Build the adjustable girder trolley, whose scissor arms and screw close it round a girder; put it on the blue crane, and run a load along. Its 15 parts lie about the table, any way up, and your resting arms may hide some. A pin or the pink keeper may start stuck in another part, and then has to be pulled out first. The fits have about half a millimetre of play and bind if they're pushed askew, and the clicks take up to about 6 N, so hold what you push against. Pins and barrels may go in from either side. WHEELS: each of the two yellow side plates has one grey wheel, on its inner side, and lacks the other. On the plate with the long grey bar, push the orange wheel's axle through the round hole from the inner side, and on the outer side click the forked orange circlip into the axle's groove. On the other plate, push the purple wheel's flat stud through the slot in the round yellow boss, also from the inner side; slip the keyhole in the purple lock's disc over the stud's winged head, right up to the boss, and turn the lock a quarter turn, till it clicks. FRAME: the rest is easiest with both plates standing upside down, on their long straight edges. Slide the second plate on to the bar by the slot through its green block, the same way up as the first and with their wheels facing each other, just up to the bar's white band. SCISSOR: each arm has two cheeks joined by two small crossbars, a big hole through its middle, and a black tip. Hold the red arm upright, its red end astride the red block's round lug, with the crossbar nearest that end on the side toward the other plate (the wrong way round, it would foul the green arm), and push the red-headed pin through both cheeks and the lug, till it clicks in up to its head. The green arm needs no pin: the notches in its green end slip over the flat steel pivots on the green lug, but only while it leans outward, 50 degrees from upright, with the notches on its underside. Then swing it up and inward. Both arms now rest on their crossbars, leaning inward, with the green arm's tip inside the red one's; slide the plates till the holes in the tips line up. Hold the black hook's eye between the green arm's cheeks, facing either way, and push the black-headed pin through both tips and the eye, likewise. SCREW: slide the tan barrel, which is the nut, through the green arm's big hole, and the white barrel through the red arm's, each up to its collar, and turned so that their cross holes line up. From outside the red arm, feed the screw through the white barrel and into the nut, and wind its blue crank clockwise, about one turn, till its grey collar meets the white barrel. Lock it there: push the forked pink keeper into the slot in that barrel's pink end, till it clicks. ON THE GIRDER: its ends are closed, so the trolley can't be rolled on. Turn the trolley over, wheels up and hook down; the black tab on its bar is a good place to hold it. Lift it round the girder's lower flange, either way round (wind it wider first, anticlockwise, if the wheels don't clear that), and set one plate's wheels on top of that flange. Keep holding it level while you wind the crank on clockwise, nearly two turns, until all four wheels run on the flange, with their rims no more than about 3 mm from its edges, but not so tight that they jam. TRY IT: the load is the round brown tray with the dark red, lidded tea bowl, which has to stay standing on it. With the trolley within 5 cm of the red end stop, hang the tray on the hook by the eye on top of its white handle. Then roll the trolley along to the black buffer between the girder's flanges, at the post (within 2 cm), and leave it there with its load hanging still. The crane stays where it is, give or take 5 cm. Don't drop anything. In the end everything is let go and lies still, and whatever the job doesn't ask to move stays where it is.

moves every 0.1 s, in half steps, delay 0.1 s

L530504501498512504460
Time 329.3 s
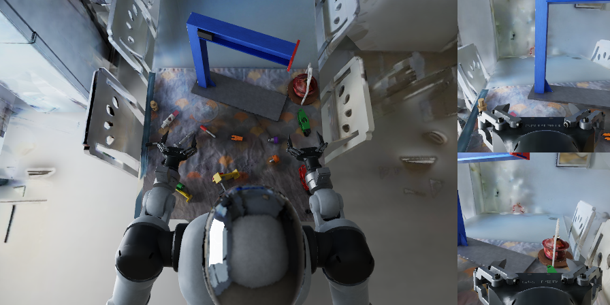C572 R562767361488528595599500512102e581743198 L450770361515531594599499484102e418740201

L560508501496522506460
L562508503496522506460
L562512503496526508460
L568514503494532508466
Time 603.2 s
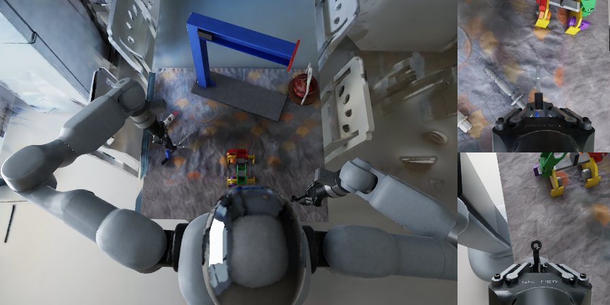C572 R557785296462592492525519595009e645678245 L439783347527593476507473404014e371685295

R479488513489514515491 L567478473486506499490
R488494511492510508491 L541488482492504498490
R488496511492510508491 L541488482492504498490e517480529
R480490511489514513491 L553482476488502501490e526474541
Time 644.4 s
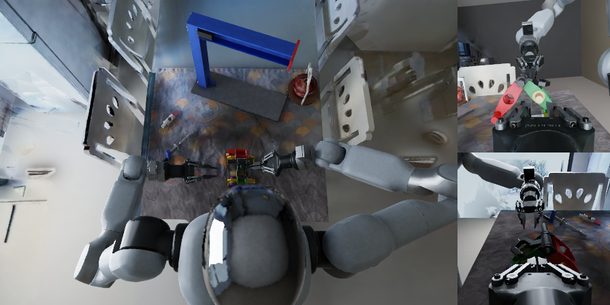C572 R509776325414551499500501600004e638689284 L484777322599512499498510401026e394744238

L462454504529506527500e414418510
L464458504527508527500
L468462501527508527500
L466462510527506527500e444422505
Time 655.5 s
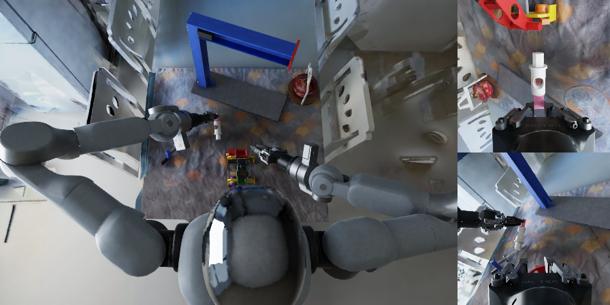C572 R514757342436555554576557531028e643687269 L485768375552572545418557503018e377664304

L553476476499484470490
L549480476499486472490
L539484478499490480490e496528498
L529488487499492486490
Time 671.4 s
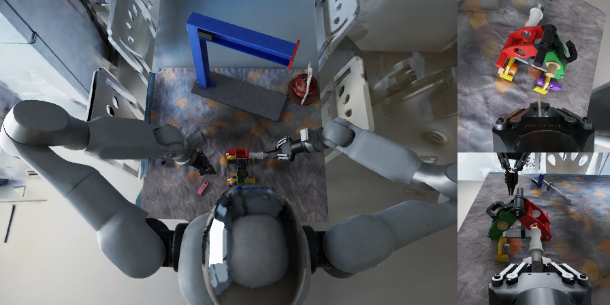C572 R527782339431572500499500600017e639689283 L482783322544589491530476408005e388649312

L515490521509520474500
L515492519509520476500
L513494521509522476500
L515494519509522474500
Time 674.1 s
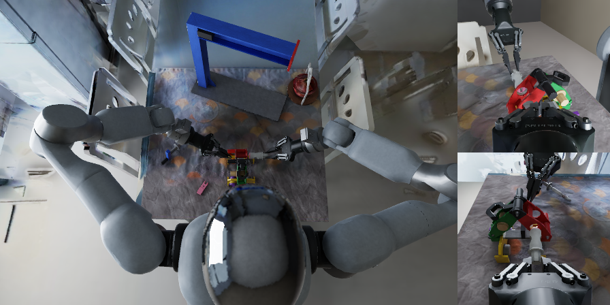C572 R527782339431572499500502600017e638689283 L498777335581552471466499406005e389670319

R494500500 L506500502
R496500502 L504502500
R496500500 L506500500e494512494
R496500500 L504498500e492512492
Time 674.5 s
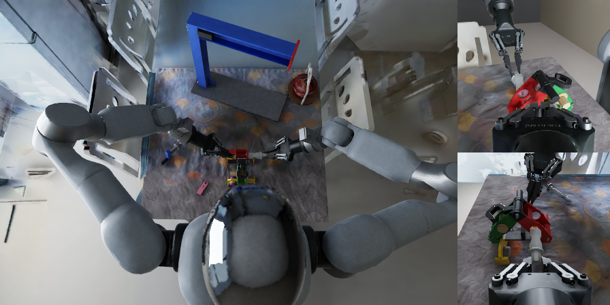C572 R526782339431572499500502600017e638689284 L499777335580551470466498406005e390670320

R496500500
R494500500
R492500500
R492500500
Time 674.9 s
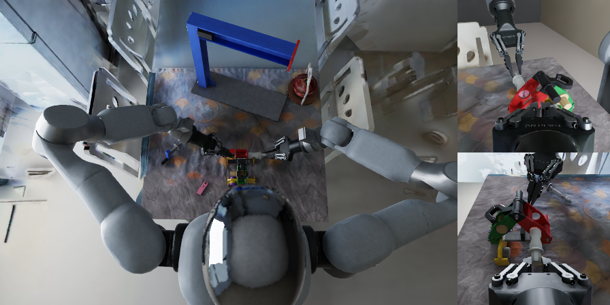C572 R525782339431572499500502600017e638689284 L499777336581551470467498406005e389672319

R492500500
R492500498
R492500498
R492500498
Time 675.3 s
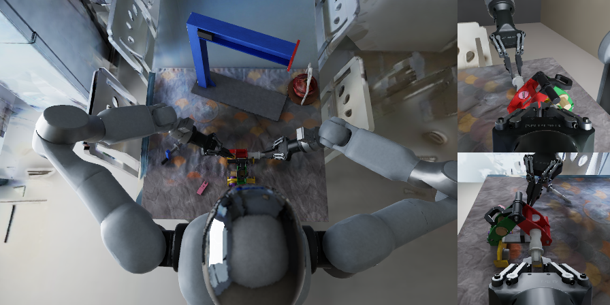C572 R524781339431572499500502600017e638689285 L500777335581551470466498406005e389672319

R494502498 Le494510494
R494502498 Le494510494
R492500498
R494500498
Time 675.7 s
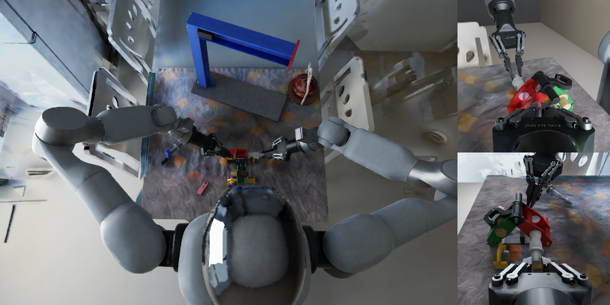C572 R523781339431572499500502600017e637689286 L499777335581551470467498406005e389673318

hold
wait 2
R490500498
R482500499
R478500499
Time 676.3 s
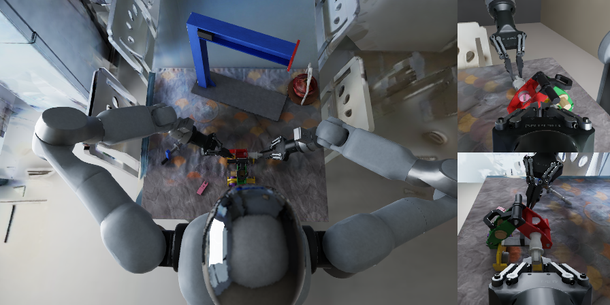C572 R521781339431572499501502600017e637690287 L500777335581551470467498406005e389673318

R478500499498500498490
R480500499
R480498499
R488498501
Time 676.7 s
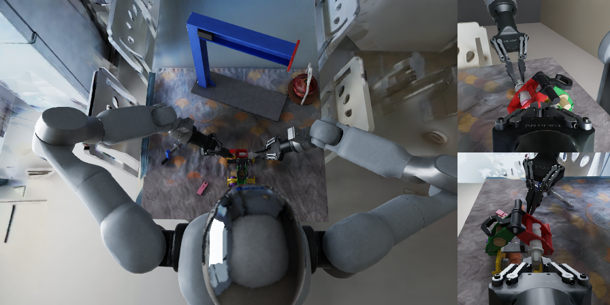C572 R517782339431573499501503600017e635691289 L500777335581551470467498406005e389673318

R488498501
R488500501
R486500499
R486500499
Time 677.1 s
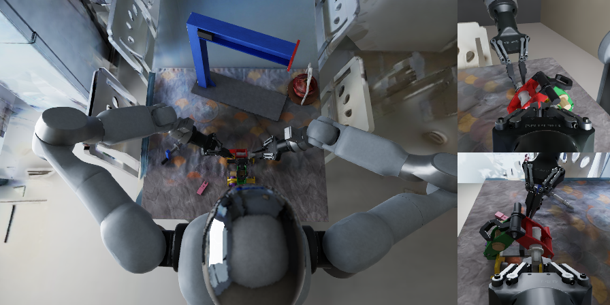C572 R515781339432573499501503600017e634691291 L500777335581551470467498406005e389673318

R488500499
R492498498
R498498500
hold
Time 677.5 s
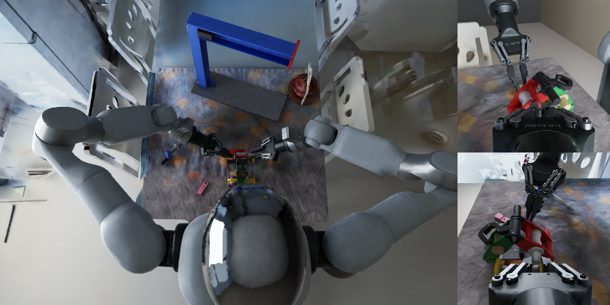C572 R513781339432573499501503600017e634692292 L500777335581551470467498406005e388673318

hold
L478500507503490512526
L456502512505480522526
L452498510505476526518
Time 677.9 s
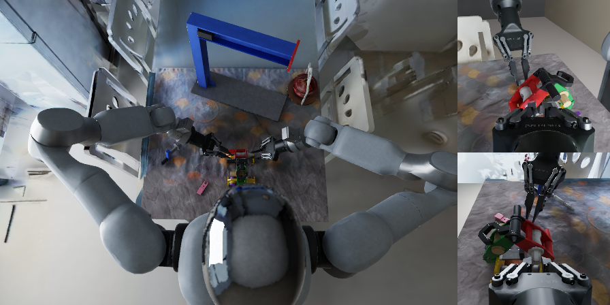C572 R513781339432573499501503600017e634692292 L496777337579557475472497404019e386671316

L460500502503478526505
L466498502503478524500
L466502504503478526500e470484457
L466502504503478526500e474488461
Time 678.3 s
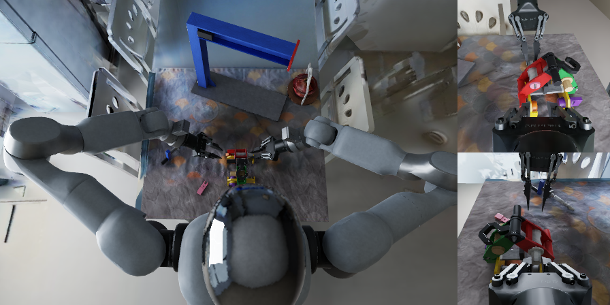C572 R513781339432573498501503600017e634692293 L486778339569572490490496401030e379664306

L470498505503478524500
L470502503503478524500
L468504501503478526500
L470504501503478526500
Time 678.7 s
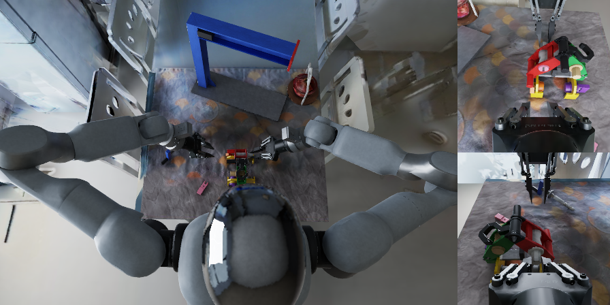C572 R513781339432573498501503600017e634692293 L479779341553584503508499400030e376661301

L470504503505478526500
L470506503505478526500
L472504505505478526500
L472506505503478526500e532468533
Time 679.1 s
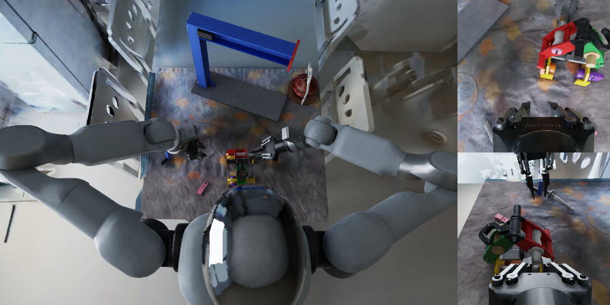C572 R513781339432573498501503600017e634692293 L471781343534593514526505404030e377658302

L472508503503478526500e542462542
L464508508505478528500
L464510504503480526500
L466510506503480526500e570458553
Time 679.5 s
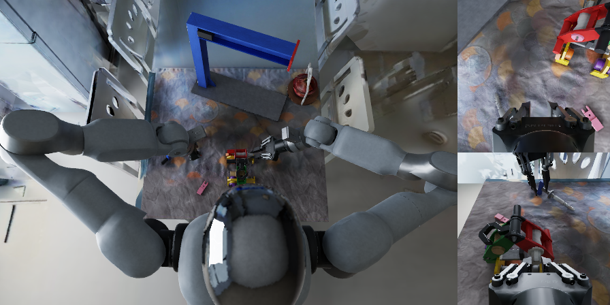C572 R513781339432573498501503600017e634692293 L464782344512597521541514410030e385653310

L462512510505478528500e579462557
L460512512505478528500
L460514512503476528500
L465514514505476528500e600472552
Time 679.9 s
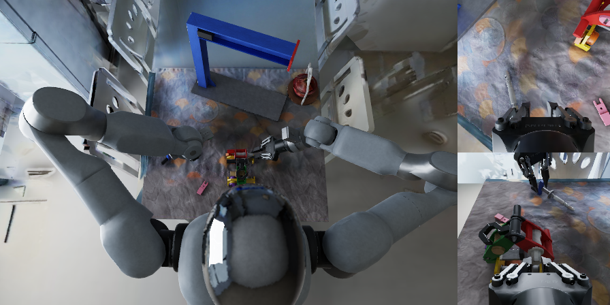C572 R513781339432573498501503600017e634692293 L456784345489597523551525418030e400647321

L465512516505478528500e614468549
L455512518505480528500
L459514520505480524500
L470512509503486516500e569494521
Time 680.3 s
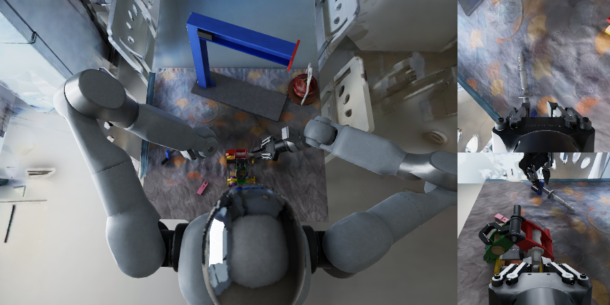C572 R513781339432573498501503600017e634692293 L449787347467592522558538428030e419643329

L476510511503490512500e559492513
L476506511505490512500
L478508511504492510500
L482508505500494508500
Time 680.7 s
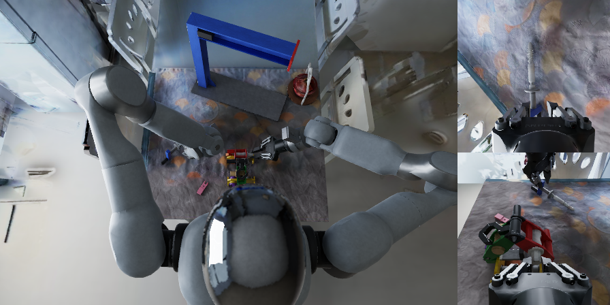C572 R513781339432573498501503600017e634692293 L444789348457588521560544433030e429644333

L482508507500494508500
L484508507502494508500
L482506505502492506500
L486504505500494504500e492516504
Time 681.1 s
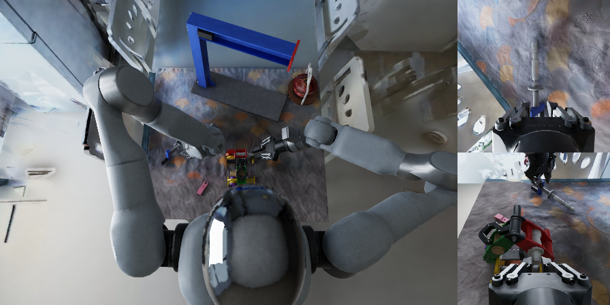C572 R513781339432573498501503600017e634692293 L442790348452586519560548436030e432646334

L492502504e488514503
hold
hold
hold
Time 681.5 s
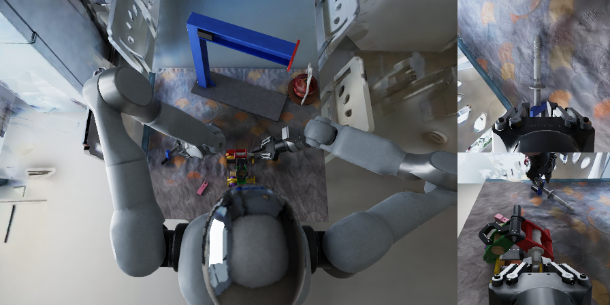C572 R513781339432573498501503600017e634692293 L441791349451585518560548437030e431648335

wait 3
L488520507
L476540511
L470544509
L474538509
L486522507
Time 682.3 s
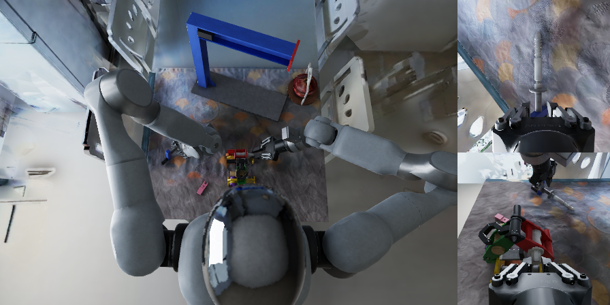C572 R513781339432573498501503600017e634692293 L437798351451585518560548437030e429653336

L490510502
L494508502
L494506500502500502471
L498502500502500502471
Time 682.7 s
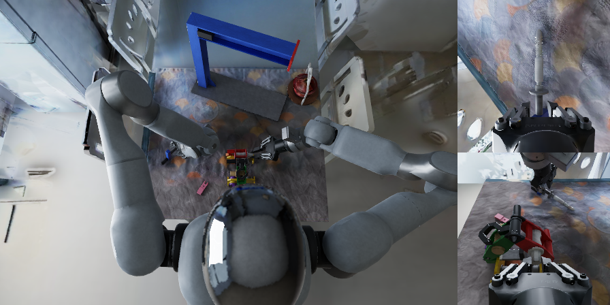C572 R513781339432573498501503600017e634692293 L435800351451585518561549437025e429655337

L500500500500500500482
L498500500500500500489
L498500500500500500489
L498500500500502500489
L498470500
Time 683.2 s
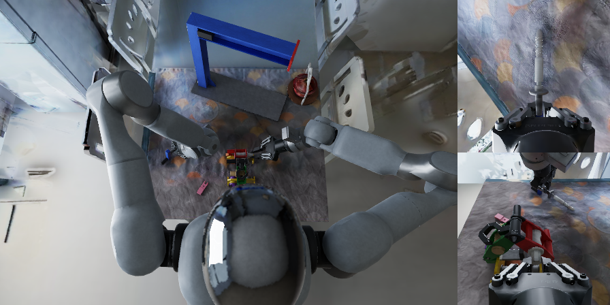C572 R513781339432573498501503600017e634692293 L435800351450585519560549437013e429655336

L498440498
L500456502
L502486500
hold
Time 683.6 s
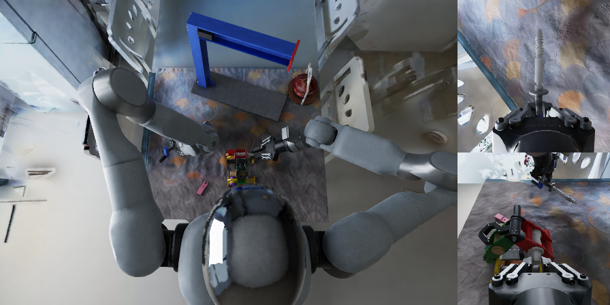C572 R513781339432573498501503600017e634692293 L435793351451585519560549437013e427649334

hold
hold
L520490509506508490490
L543482518509518478490
L553482516511522471490
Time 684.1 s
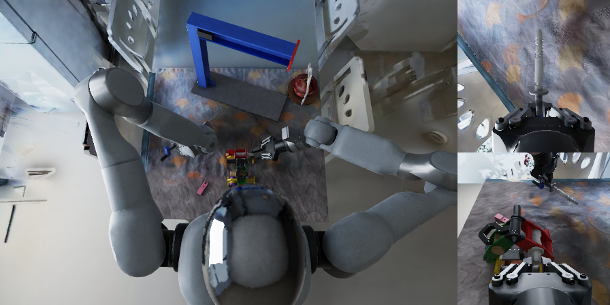C572 R513781339432573498501503600017e634692293 L438792353456587524560548436013e425648333

L548484510511520471490e463466472
L546486506509520472490e465468472
L541486510511522471490
L538490508509522472490
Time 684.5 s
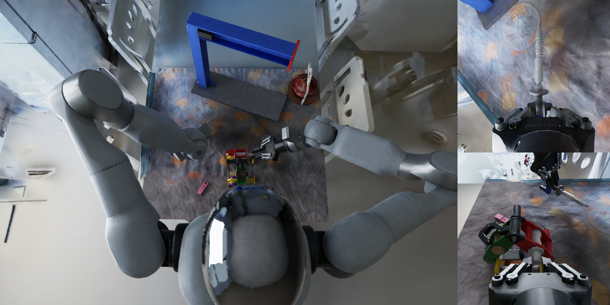C572 R513781339432573498501503600017e634692293 L449789357480591537558541430013e415642327

L538490506509522474490
L539490512509524474490
L539492510507524474490
L535490512509524478490
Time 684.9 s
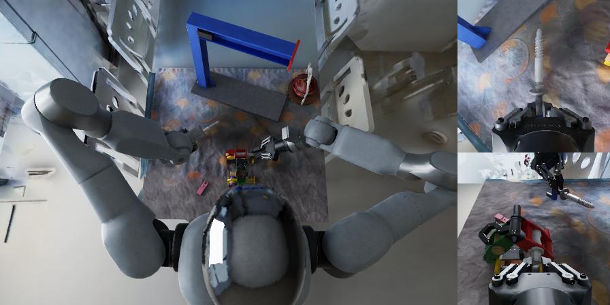C572 R513781339432573498501503600017e634692293 L458787360507590544552534422013e404642321

L537492512511528479490
L535494512509530482490
L531494515509530484490e473514485
L529492519511530485490e477514489
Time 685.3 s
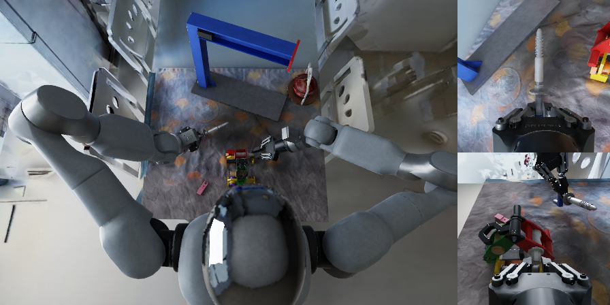C572 R513781339432573498501503600017e634692293 L466785362528584546541533415013e399642318

L527496515509530488490
L527498515510532492490
L525498515512534493490
L525500513512534495490
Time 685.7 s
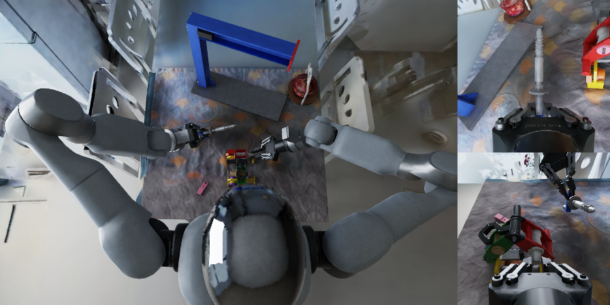C572 R513781339432573498501503600017e634692293 L474783365549576543520538410013e396645317

L523500513512534497490
L525498513514534499490e507512512
L523500515514534501490e507514512
L527498513514534501490
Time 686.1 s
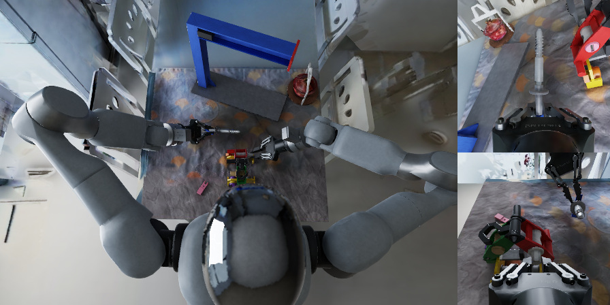C572 R513781339432573498501503600017e634692293 L480783367560572535497546411013e398646319

L525496515514534503490
L525498513512534503490
L525498515514534505490
L523500515514534507490
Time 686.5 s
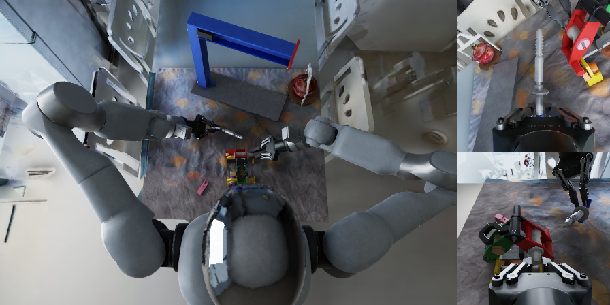C572 R513781339432573498501503600017e634692293 L486782369566570526474554420013e403647323

L525498513514534507490
L525498513516534509490e523502515
L525498511514534509490e525502513
L527498511515532511490
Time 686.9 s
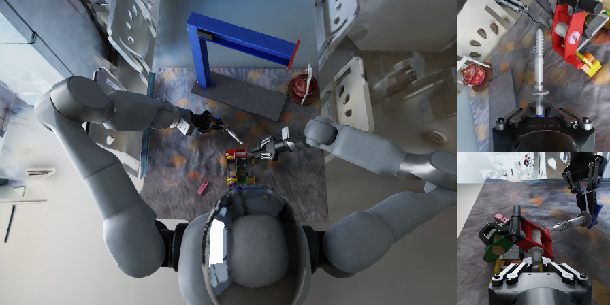C572 R513781339432573498501503600017e634692293 L491782371567572516452559436013e409647326

L525500515517532511490
L527498513515534511490
L525498515515532513490
L527498513517532513490e533496511
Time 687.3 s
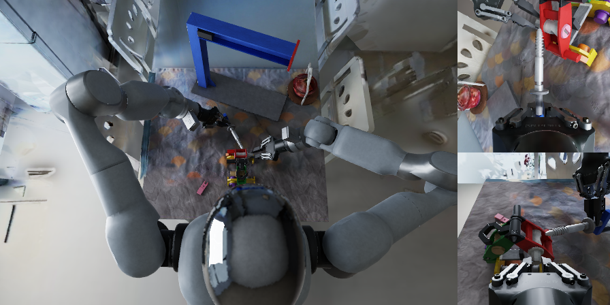C572 R513781339432573498501503600017e634692293 L496782373564577508433560456013e416646329

L527498511517532513490e528496509
L527500513515530513490
L524502509513526513490
L518500509510518510490
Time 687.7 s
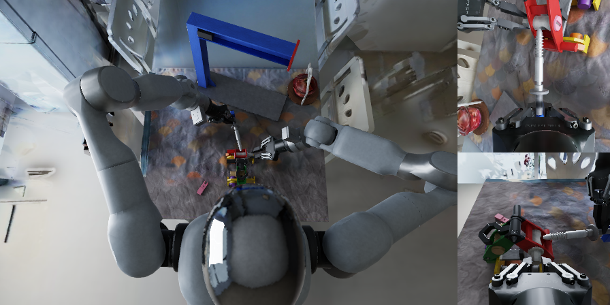C572 R513781339432573498501503600017e634692293 L502782375557582503420556479013e423645332

L514498507508514508490e504504504
L512498509508512506490e498508502
L516500507506510504490
L514504505506512506490
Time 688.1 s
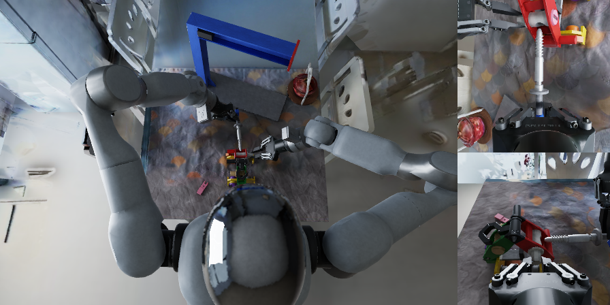C572 R513781339432573498501503600017e634692293 L505782376553585503416553491013e426645332

L516502505506514508490
L510502504504508504490e494512502
L504500502e482512501
hold
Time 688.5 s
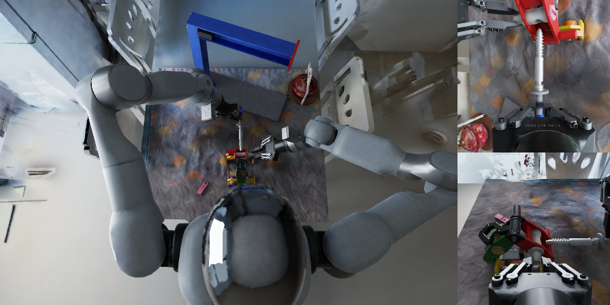C572 R513781339432573498501503600017e634692293 L507782377550586502414550499013e429645333

hold
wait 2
L498496496
L494490492502498500490
L494490496
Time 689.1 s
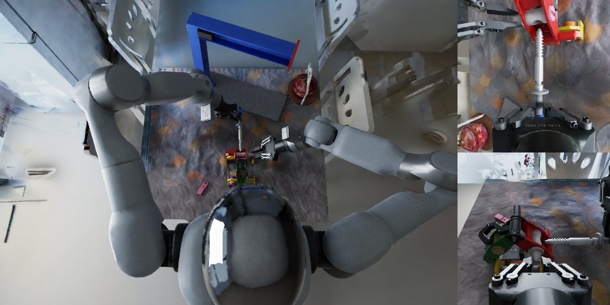C572 R513781339432573498501503600017e634692293 L507782377550586503414551498013e427646333

L496496496
hold
hold
L496500502
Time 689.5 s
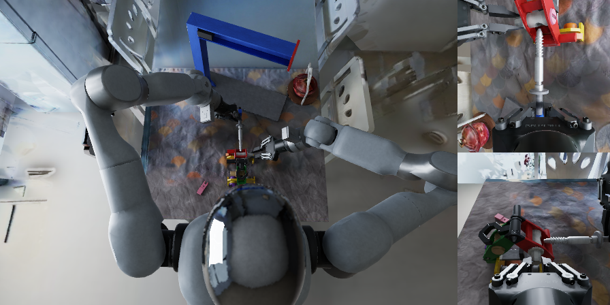C572 R513781339432573498501503600017e634692293 L506781376551586503414551498013e426645332

L496500502
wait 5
L500500498
L500500494
L500500492
L501500486e482506497
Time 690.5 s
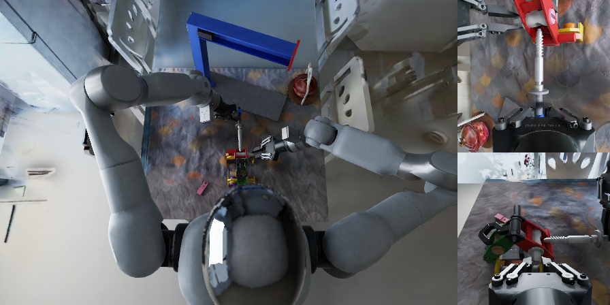C572 R513781339432573498501503600017e634692293 L506781376551586504414551498013e426644332

L501500482e478506497
L507502476
L505502474
L503500482
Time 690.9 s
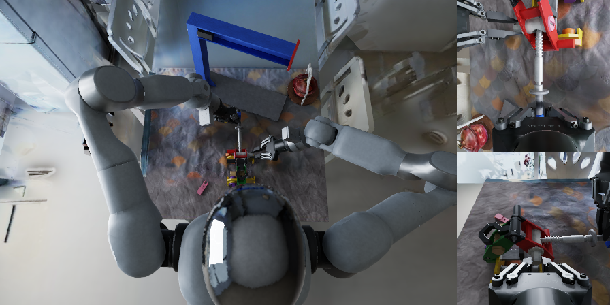C572 R513781339432573498501503600017e634692293 L506781373550586504414550498013e423645331

L503500486
L503500486
L501500486
L501500486
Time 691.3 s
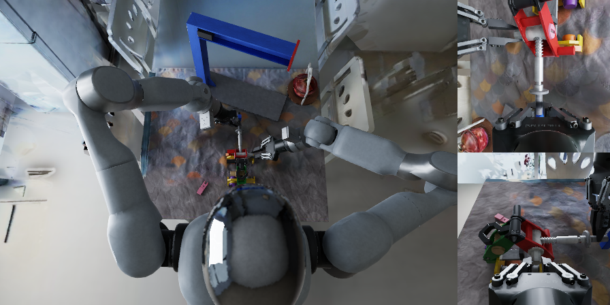C572 R513781339431573498501503600017e634692293 L506781370550586504414551498013e422644331

L501500484
L501500484
L500502490
L500502496e490506498
